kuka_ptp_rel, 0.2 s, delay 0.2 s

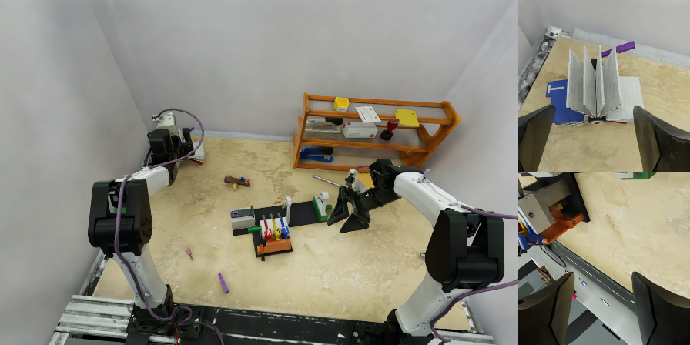R joints 6 106 77 -61 -39 5, 292 -174 110, -4 64 -77, -5 -77 -64, 60. L joints 8 109 67 25 -3 -4, 543 399 149, 93 21 -29, 23 -97 5, 83. Camera -83 53 819, 62 4 -79, 8 -100 2

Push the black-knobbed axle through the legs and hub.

R: PTP_REL {A1 -1.49, A2 1.08, A3 1.09, A4 -0.64, A5 1.85, A6 6.47}
R: GRIP(61.3)
L: PTP_REL {A1 0.03, A2 -0.09, A3 -0.12, A4 -0.03, A5 0.07, A6 0.11}
L: GRIP(83.5)
